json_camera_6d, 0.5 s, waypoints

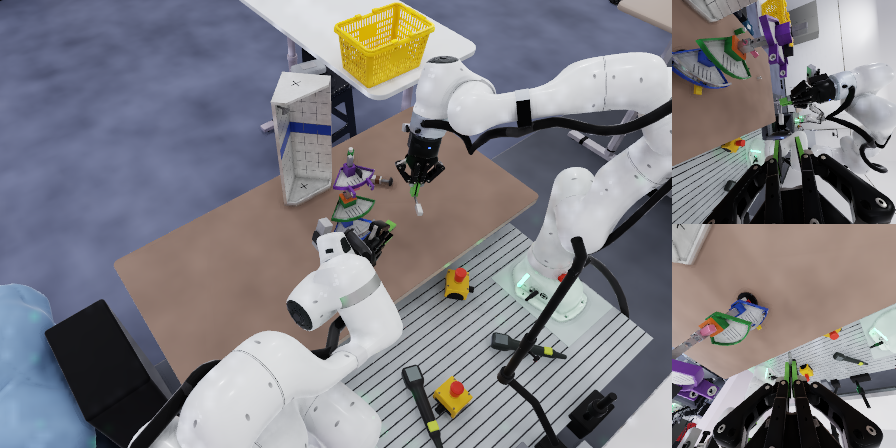R 208 -89 1274, -9 80 59, 99 0 15, 5. L 122 16 1125, 56 -45 70, 17 -76 -63, 28. Camera 1171, 0 -63 -78
{"right": {"position": [0.208, -0.089, 1.274], "rotation": [-0.121, -0.598, 0.792, 0.988, 0.002, 0.152], "gripper": 0.005}, "left": {"position": [0.122, 0.016, 1.125], "rotation": [-0.809, -0.473, 0.348, 0.172, -0.758, -0.629], "gripper": 0.028}}

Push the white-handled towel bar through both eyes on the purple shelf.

{"right": {"position": [0.186, -0.061, 1.224], "rotation": [0.102, -0.536, 0.838, 0.981, 0.192, 0.004], "gripper": 0.000}, "left": {"position": [0.122, 0.016, 1.125], "rotation": [-0.809, -0.473, 0.348, 0.173, -0.758, -0.629], "gripper": 0.028}}
